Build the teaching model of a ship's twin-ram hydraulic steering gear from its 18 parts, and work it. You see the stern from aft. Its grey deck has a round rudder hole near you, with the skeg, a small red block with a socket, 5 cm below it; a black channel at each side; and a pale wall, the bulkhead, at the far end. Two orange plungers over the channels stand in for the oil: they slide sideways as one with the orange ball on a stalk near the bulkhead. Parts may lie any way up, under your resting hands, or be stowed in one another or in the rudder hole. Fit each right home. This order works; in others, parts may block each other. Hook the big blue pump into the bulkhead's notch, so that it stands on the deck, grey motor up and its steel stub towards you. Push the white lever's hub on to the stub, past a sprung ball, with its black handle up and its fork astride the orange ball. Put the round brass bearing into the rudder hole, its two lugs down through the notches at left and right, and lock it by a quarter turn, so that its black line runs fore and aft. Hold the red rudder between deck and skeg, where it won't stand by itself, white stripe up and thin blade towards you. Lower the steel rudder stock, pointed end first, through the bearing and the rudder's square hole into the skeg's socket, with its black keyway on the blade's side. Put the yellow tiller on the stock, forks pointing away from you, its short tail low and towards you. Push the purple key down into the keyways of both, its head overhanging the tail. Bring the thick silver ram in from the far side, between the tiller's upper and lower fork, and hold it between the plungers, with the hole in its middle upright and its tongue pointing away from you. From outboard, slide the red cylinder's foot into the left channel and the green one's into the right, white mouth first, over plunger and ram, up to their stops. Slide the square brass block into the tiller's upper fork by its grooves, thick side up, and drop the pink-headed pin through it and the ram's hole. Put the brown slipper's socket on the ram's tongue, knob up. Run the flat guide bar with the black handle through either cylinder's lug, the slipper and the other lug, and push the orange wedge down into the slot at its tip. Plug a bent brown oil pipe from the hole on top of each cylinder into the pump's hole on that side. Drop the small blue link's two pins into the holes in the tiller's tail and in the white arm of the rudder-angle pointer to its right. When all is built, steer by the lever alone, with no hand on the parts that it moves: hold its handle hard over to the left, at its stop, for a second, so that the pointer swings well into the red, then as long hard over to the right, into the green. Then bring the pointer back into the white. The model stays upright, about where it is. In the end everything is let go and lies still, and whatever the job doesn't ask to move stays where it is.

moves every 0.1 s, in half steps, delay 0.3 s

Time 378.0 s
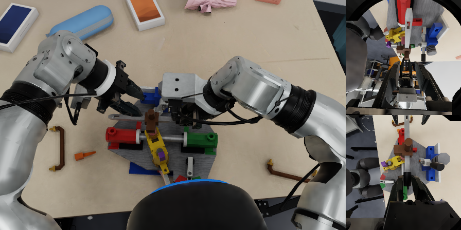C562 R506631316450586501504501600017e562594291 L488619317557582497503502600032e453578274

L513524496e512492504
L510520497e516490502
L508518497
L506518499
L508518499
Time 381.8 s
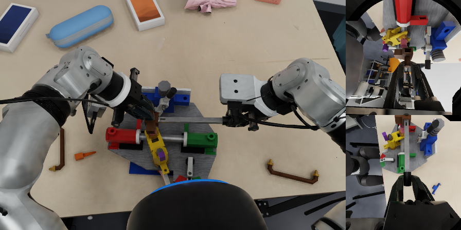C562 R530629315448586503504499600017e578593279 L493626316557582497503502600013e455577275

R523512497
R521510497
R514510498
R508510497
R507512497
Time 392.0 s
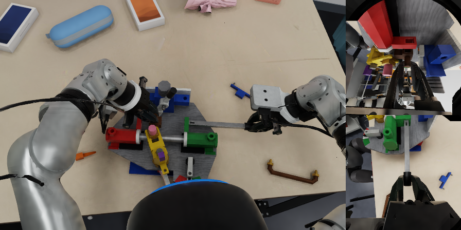C562 R546649322441581499505504600017e580603278 L493644323552586498504500600013e461589282

R455500502
R455500502
R462500501
R467500501
R474500500
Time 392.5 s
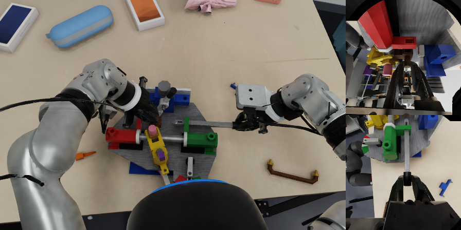C562 R537648322442581500504504600017e578603280 L493644323552586498504500600013e461589282

R476500501
R478500501
R480500501
R484500502
R480500501
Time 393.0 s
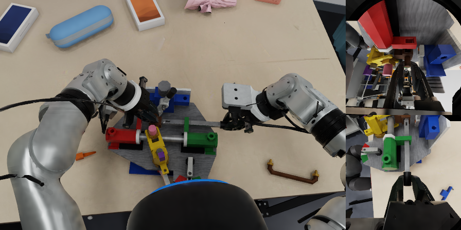C562 R531649322442581500505504600017e577603282 L493644323552586498504500600013e460589282

R476500501
R474498500
R477498503
R482498501
R490498499
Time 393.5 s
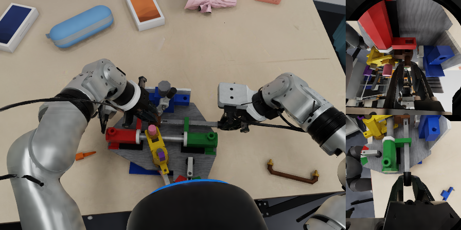C562 R530649322443582500506505600017e576603283 L493644324551586498503500600013e460589282

R494498499
R494498499
R494498499
R494498499
R494498499
R496498499
R496498499
hold
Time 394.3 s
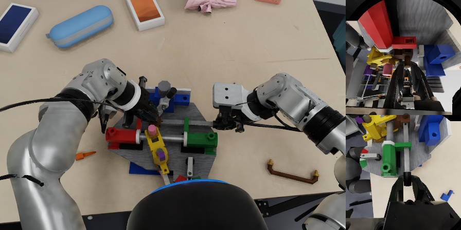C562 R528649323442582500506504600017e575603284 L493643323551586498504500600013e460588282

hold
R490498499
R486496498
R486496498
R486498498
R484498500
R482498499
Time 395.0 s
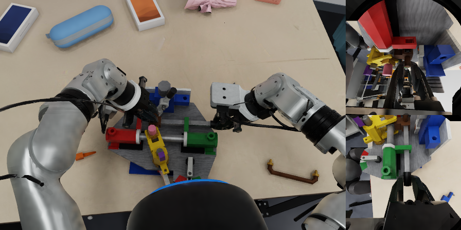C562 R526648323442581500505504600017e574603285 L493644323551586498504500600013e460588282

R482498499
R486498500
R488498500
R490498501
R490496501
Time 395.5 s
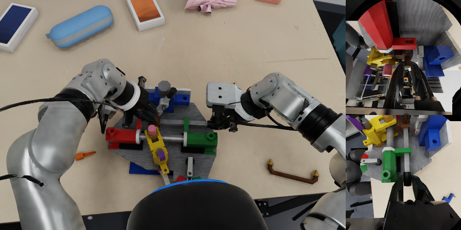C562 R524648323442582500507505600017e573603285 L493644324551586498503500600013e460588282

R490496501
R490498501
R492496501
R494496499
hold
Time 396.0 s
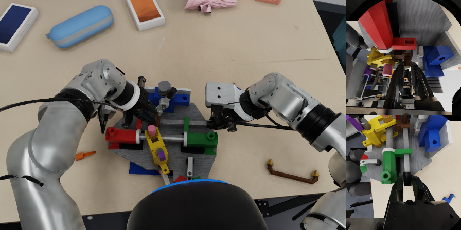C562 R524648323442582500507505600017e573603285 L493644324551586498503500600013e460588282

hold
hold
hold
hold
L500500500500500500515
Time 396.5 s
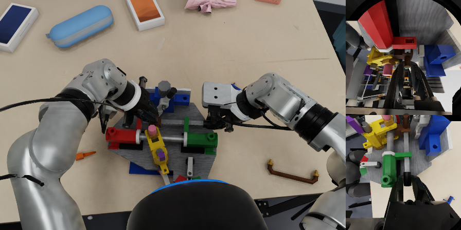C562 R522648323442581500505504600017e573603286 L493644323551586498504500600013e461589283

L502500500500500500515
L500500502500500500513
L493498505
L481478505
L471458506
L462444497498490502500
L461442492494480501500
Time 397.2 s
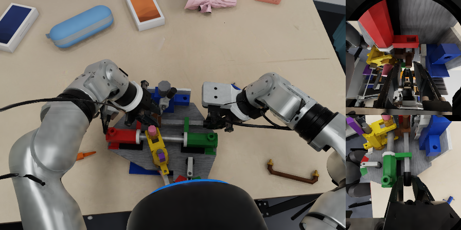C562 R522648323442581500505503600017e573603286 L494643323552585496505501600027e460588282

L461450478484468500500
L464458471478462499500
L464464469476458499500
L466470469476458501500
L470476471476458501500
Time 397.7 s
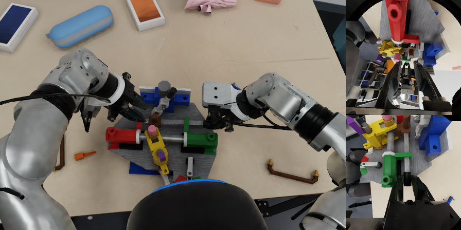C562 R522648323442581500505504600017e573603286 L486632319553585497491510599027e456581277

L469478473476458501500
L473484476474458498495
L473486478474458498495
L477490478474458498490e482500483
L477492480476456501493e480502485
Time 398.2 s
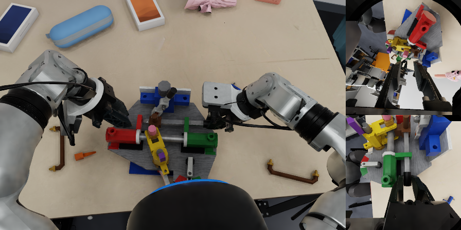C562 R522648323442581500505504600017e573603286 L479626313554584497462527588026e452576271

L482494485478458501490
L482500487477460503493
L485500490476460501493
L485502492476458499500
L487506494478456501493
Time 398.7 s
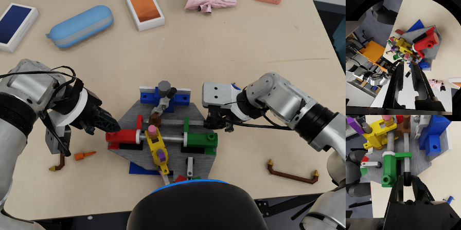C562 R522648323442581500505504600017e573603286 L476625309556583498441542569012e449575268

L489508494478458501500
L490512497476458501500
L492514501476458501500e495516509
L494518501474458498500e496520512
L499516504476458499500
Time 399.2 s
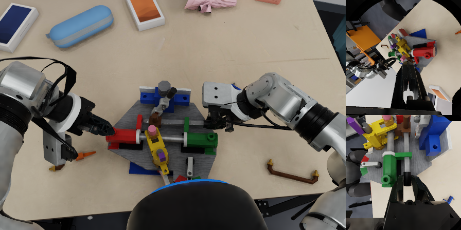C562 R522648323442581500505504600017e573603286 L473626307557582500424553537000e449576269

L501514506478462499500
L501518506478462499500
L501520506478466499500
L501518508480466499500
L501518510482468499500
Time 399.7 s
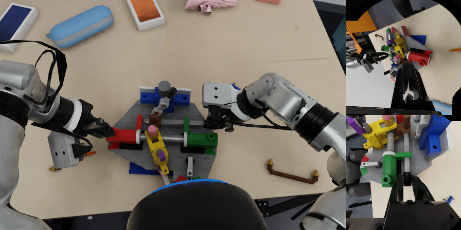C562 R522648323442581500505504600017e573603286 L473630307557582502418557503000e450578271

L500518512482468499500e502514512
L502520512482470499500e502516512
L504516513484470498500
L506516515484472498500
L505518519484470498500
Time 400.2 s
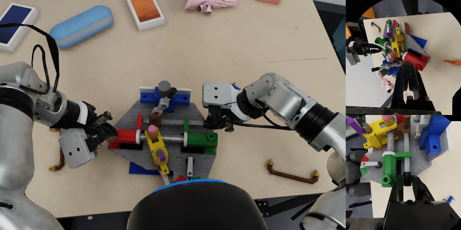C562 R522648323442581500505504600017e573603286 L474635309557582503420556479000e452580274

L509518523482466497500
L512516528482464497500
L509510520486474498500
L506512517490480499500
L504514513492486499500
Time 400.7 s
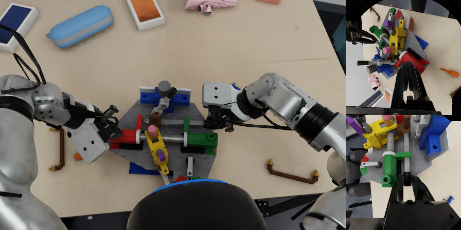C562 R522648323442581500505504600017e573603286 L475639312557582504428552455000e451585276

L503514508494488499500
L499512506498494502500e485516494
L497514504e481518491
L499510504
L500512502
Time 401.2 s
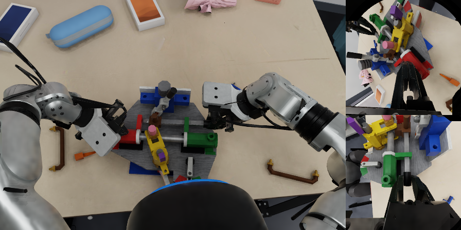C562 R522648323442581500505504600017e573603286 L477643315558582505436549442000e450588277

L494518497
L494518497
L493518495495500505500e490516497
L491518495495500505500e490514497
L491516495495500505500
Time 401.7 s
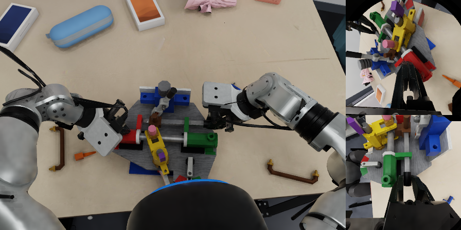C562 R522648323442581500505504600017e573603286 L478643316559580508436552443000e448590276

L491516495495500507500
L491516495495500507500
L491516493495500507500
L491516495495498507500
L491518493495498507500
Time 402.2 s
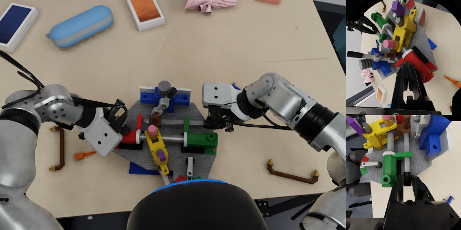C562 R522648323442581500505504600017e573603286 L478643316560579508437553443000e447592276

L491516493495500507500
L489518492495500507500
L489516492495500507500
L489516492495500507500
L489518492495500507500
R494502501 L489516492495500507500
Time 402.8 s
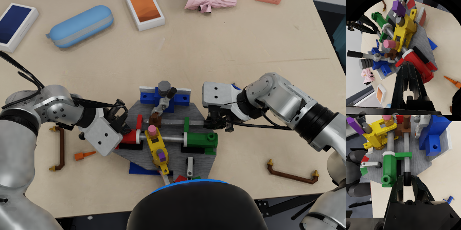C562 R522648323442581500505504600017e572603286 L479643316561579508438554443000e447592276

R488502500 L489516492495500507500
R486500500502500502490 L489516492495500509500
R484500500 L489516492495500509500
R482500499 L489518492495500507500
R482500499499502504490 L489516492495500507500
R490500499 L489516492495500507500
R494500497 L489518492495500507500
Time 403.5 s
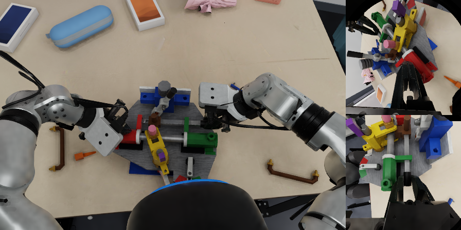C562 R520648323441581501505502600017e572604287 L479643316560579509438553443000e447591275

L489516492495500507500
L489516492495500507500
L489516492495500507500
L489516492495500507500
L489516492495500507500
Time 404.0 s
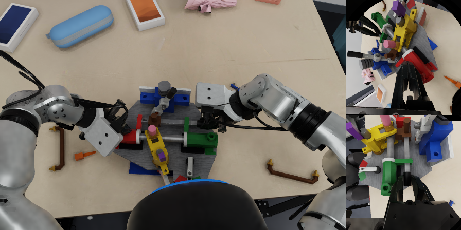C562 R518648323440580501505502600017e571604287 L479643316560579509438554443000e447592275

L489516492495500507500
L489518492493500507500
L489516492495500507500
L489516492495500507500
L489518492493500507500
L489518492495500509500
L489516492495500507500
L489518492493500507500
L489516492495500507500
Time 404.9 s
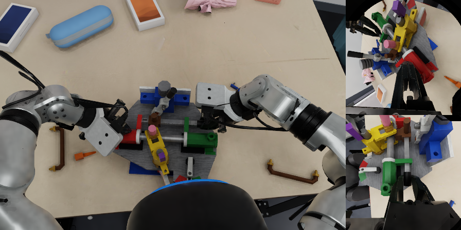C562 R518648323440580502506503600017e571604287 L479643316560579508437554443000e447592276

L487516492495500507500
L487518492495498507500
L489516492495500509500
L489516492495500509500
R492500501 L487518492493500509500
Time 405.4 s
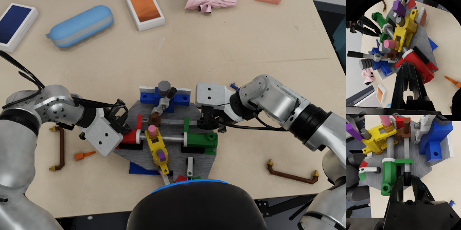C562 R518648323440580502506503600017e571604287 L479643316561579509438554443000e447592276

R484500502 L487518492493500507500
R478500501 L487516492495500507500
R480500501 L487518492495500507500
R484500502 L487518492495500507500
R484498500498498500490 L489516492495500507500
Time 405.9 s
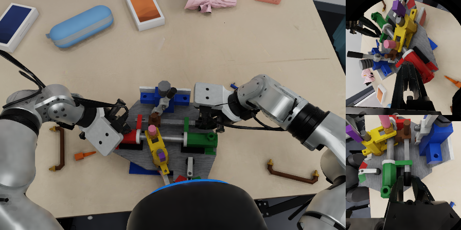C562 R516648323440580502506502600017e570604288 L479643316560579508437554443000e447592276

R484496500500496500490 L487516492495500507500
R486496498 L489516492495500507500
R490496499 L489516492495500507500
R492496499 L489516492495500507500
R492496499 L489516492495500507500
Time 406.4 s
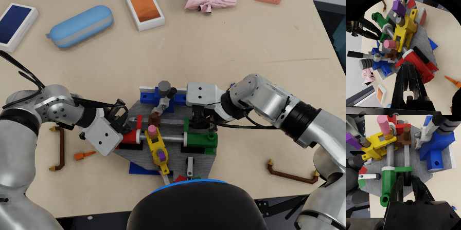C562 R514648323440580501506503600017e568605289 L479643316561579509438554443000e447592276

R492496499 L489516492495500507500
R492496499 L489516492495500507500
R492498499 L489516492495500507500
R494498499 L489516492495500507500
R496498499 L489516492495500507500
